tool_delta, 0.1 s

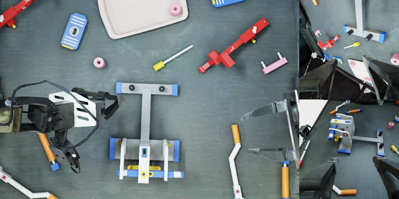R 215 686 -49, -91 39 -15, -16 1 99, 58. L -70 710 27, 68 73 13, -74 66 14, 44. Camera 871, 2 100 3, 100 -2 0

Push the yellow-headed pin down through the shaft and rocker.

R500500500500500500501 L490495518495498516499
